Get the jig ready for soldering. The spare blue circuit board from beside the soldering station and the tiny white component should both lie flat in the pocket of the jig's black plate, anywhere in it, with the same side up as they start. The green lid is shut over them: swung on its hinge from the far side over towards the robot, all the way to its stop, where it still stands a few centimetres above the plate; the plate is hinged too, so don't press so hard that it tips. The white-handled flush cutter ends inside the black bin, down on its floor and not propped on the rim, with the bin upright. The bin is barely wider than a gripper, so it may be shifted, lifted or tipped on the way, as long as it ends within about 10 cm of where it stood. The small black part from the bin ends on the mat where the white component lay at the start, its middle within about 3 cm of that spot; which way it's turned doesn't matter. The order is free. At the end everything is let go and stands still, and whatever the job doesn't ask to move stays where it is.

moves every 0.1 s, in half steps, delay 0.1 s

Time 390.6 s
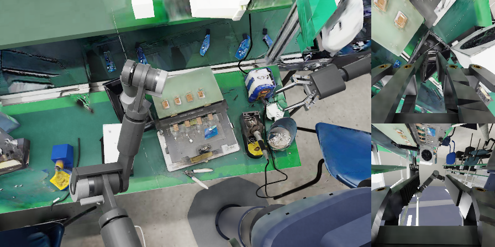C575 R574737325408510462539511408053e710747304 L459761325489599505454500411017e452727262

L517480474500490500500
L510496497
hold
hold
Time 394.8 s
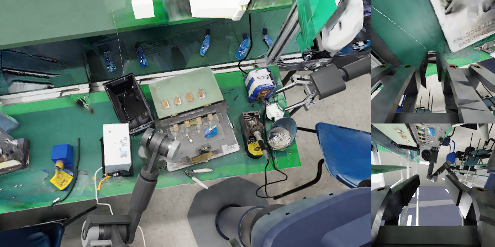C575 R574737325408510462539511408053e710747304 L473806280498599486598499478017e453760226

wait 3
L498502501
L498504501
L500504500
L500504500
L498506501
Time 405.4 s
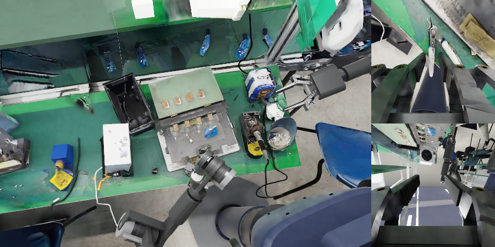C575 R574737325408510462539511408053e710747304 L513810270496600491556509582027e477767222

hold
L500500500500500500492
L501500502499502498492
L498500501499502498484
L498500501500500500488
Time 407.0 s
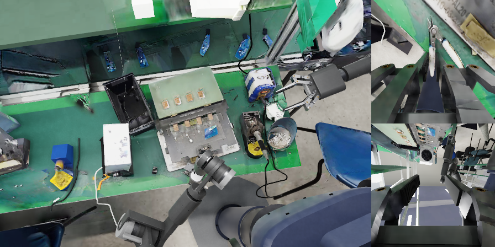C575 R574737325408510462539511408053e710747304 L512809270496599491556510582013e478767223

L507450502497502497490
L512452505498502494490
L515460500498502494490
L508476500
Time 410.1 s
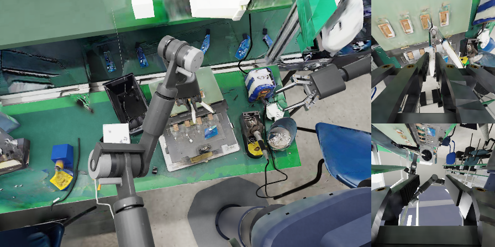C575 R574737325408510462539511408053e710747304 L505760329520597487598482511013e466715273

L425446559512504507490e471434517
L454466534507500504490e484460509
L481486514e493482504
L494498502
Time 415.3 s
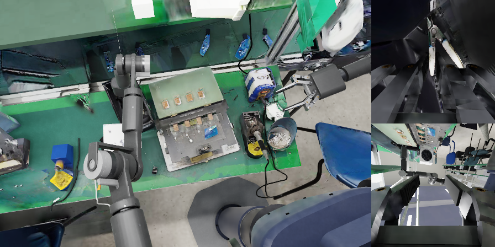C575 R574737325408510462539511408053e710747304 L442808346490599496598509484012e462720270

hold
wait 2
L500500500500500500517
L500500500500500500517
L500500500500500500515
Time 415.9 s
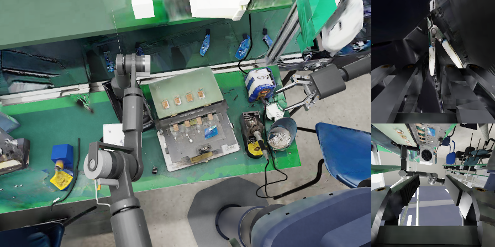C575 R574737325408510462539511408053e710747304 L442808346490599496598510484018e462720270

hold
hold
hold
L500474500
L499448498
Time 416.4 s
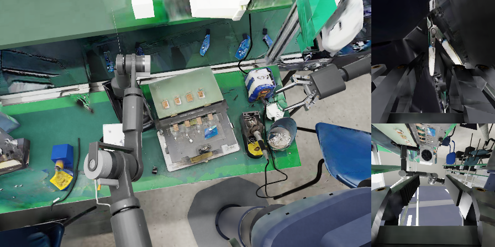C575 R574737325408510462539511408053e710747304 L443807346490599495598509484027e461720270

L499422502
L497406503
L495396506502500499531
L495394506502500499531
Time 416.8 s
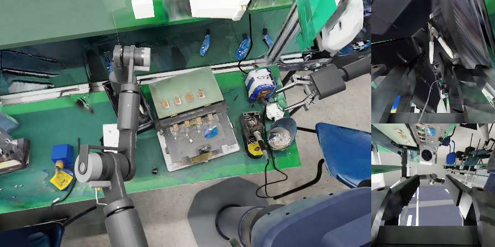C575 R574737325408510462539511408053e710747304 L444794345490599495598509483027e457718270

L502418508504496491522
L509444508505490482506
L508466506505486474500
L508478506506484469500
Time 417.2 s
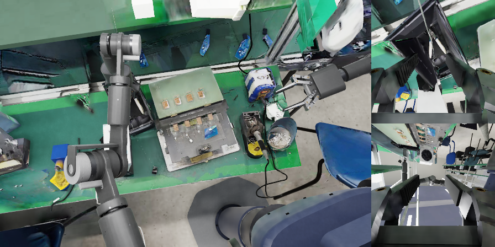C575 R574737325408510462539511408053e710747304 L445777346500600496599500488057e453711271

L506482505503486474500
L505486503502488479500
L503490503503494489500
L496498501
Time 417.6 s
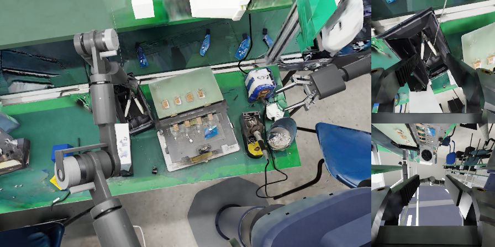C575 R574737325408510462539511408053e710747304 L447774347517598500598483496057e449708271

hold
hold
hold
L516504504502494491500e497504497
L556514515505480467500e485522485
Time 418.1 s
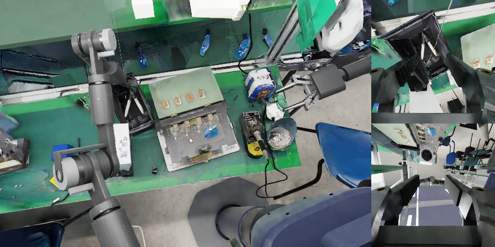C575 R574737325408510462539511408053e710747304 L448773347519598501598481497057e448709270

L592512523509468445500e475542470
L595494525508462435500e467554459
L578478523504462436500e469550459
L539478514501476460500e480532473
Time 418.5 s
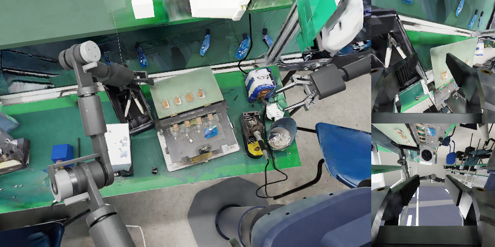C575 R574737325408510462539511408053e710747304 L467772353554582515581444517057e444716265

L509494504500490485500e492514488
hold
hold
hold
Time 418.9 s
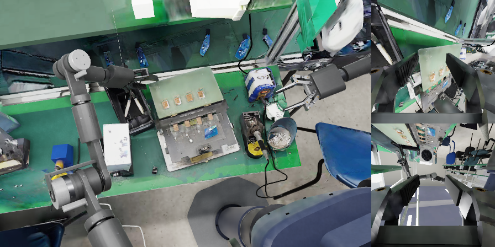C575 R574737325408510462539511408053e710747304 L470770354563575520571434523057e441719262

hold
L502512499
L504524499
L504530499
L504524499
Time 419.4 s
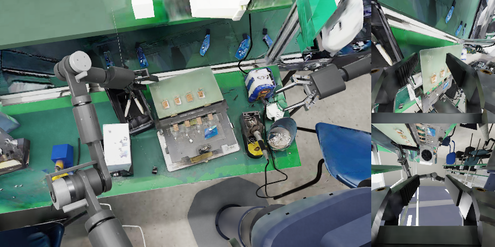C575 R574737325408510462539511408053e710747304 L470773354563575521571433523057e442720261

L511522501
L518522505
L522524504
L515516502
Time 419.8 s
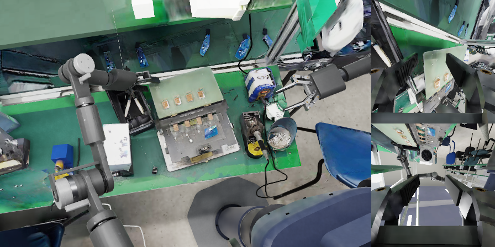C575 R574737325408510462539511408053e710747304 L472778355563575521571434524057e443722261

L518508505
L525506507
L522504504
L512488497506508500500
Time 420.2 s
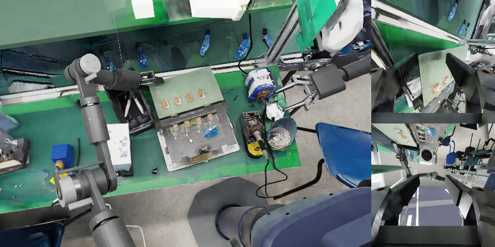C575 R574737325408510462539511408053e710747304 L475780356563575521571434524057e445723262

L504470493511514503500
L498460486516518506495
L499452484518520505495
L497452476521524507492
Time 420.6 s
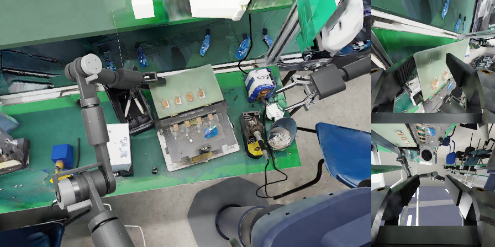C575 R574737325408510462539511408053e710747304 L477774354563575520575435509055e443724260

L498450471525528507500
L500454465525528507493
L500458463523526508500
L501464460523526508494
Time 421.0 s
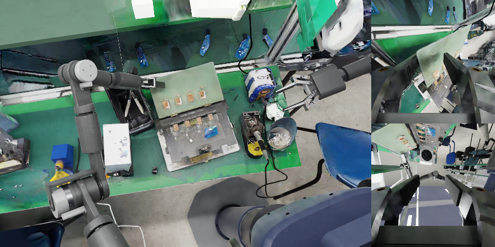C575 R574737325408510462539511408053e710747304 L477763347563575520578439482047e439726256

L502470462523526506500
L500476463523528506494
L498480465523528508500
L497484470521526507494
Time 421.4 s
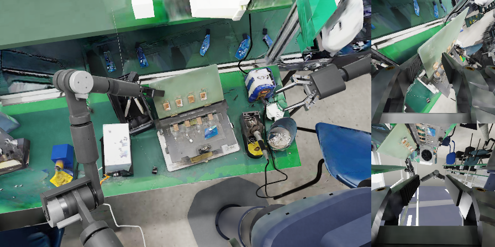C575 R574737325408510462539511408053e710747304 L478757339564575520574449456040e435728251

L499488473518524505500
L499494482514516504500
L499494482514518504500
L499492475518524505500
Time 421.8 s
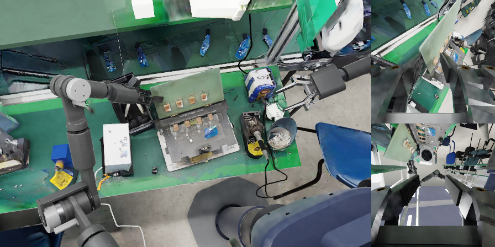C575 R574737325408510462539511408053e710747304 L478755334564575519567459438035e432729248

L499494484514516504500
L499496482514516504494
L501496475520526505494
L499498484513516502500
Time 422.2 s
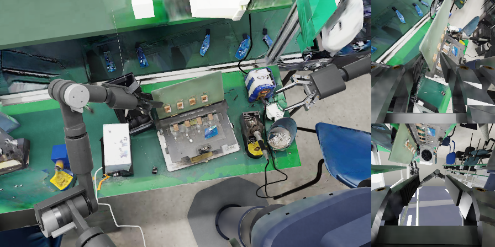C575 R574737325408510462539511408053e710747304 L478753330564575518557470424031e430730246

L498498486512514505500
L502498477521526507500
L503500474523528506494
L502502472520528505494
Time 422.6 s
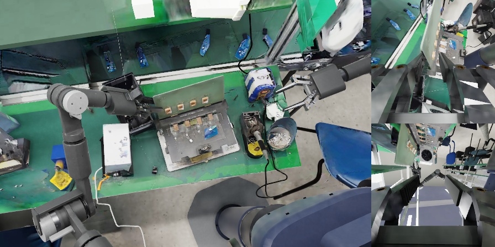C575 R574737325408510462539511408053e710747304 L478753326564575517544483412028e428731243

L504502472521528507500
L507502473519526507505
L506504484511516503506
L506504486512516505509
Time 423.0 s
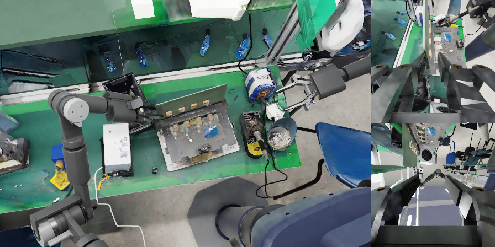C575 R574737325408510462539511408053e710747304 L479753320564575515526497403024e427733240

L510506478517526508507
L508504485512518505505
L508506485509516504507
L513508480516526506507
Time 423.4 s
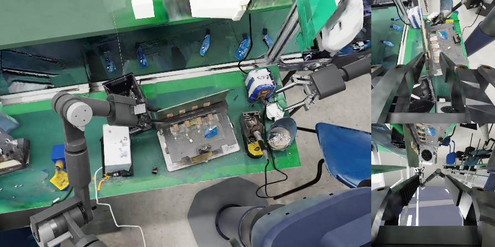C575 R574737325408510462539511408053e710747304 L481753318563576514513507401031e427733239

L508508485511518503505
L508510485509516504507
L513512482514524506506
L511508487511518503505
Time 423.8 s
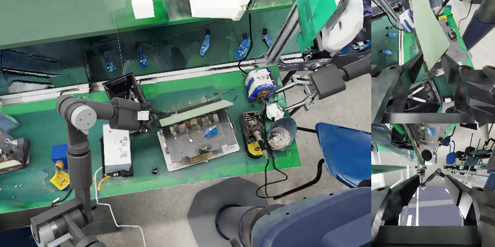C575 R574737325408510462539511408053e710747304 L483755314563577511495518402039e426734238

L511510487511518503507
L514514483514524504506
L513512486511518503505
L511512487511516503507
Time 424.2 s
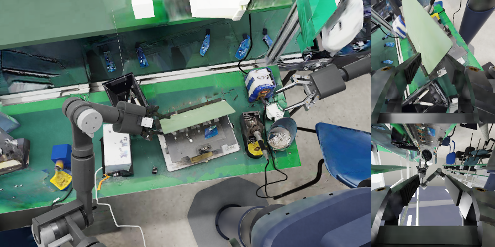C575 R574737325408510462539511408053e710747304 L486758310562578508479527406045e427736237

L513516482514520504507
L513516482512520505505
L512516484510520505507
L513518486511520503507
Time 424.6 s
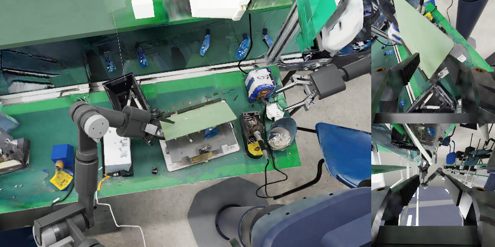C575 R574737325408510462539511408053e710747304 L488760307561579507467533412051e427737235

L516520483511520503505
L509514487507512502500
L508512491507512502506
L511518488509516504506
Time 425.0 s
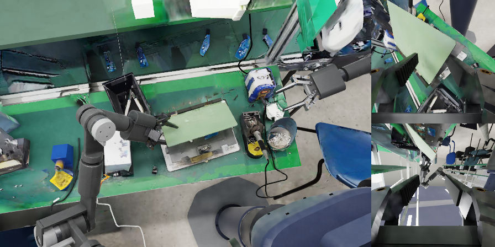C575 R574737325408510462539511408053e710747304 L490764304559581505453539421057e427739234

L515522485510518505505
L511516488507514504500
L510516491507512502507
L511522488509516502506
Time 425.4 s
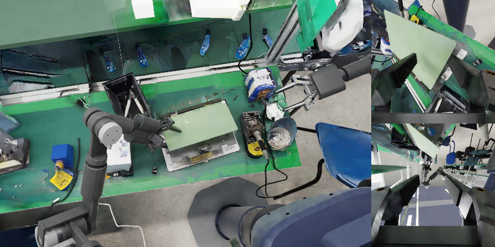C575 R574737325408510462539511408053e710747304 L492768302557582503444542428061e427740233

L513524488509518504505
L510518491507514502500
L510520491507512502506
L510524491507514502506e515516496
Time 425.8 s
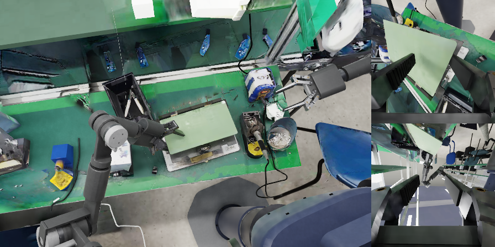C575 R574737325408510462539511408053e710747304 L494772300556583502436545438067e428742231

L510526491507516502500e516516497
L513520494504512501500
L496512493504508501500
L482510489504506501500
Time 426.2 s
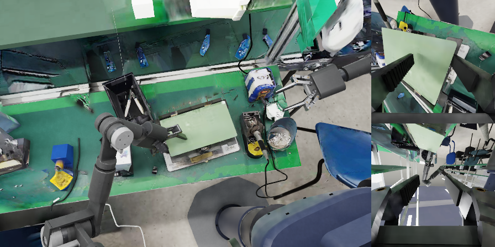C575 R574737325408510462539511408053e710747304 L496777298555584501429547448071e430744230

L485508492
L479488493
L474470491
L475438493
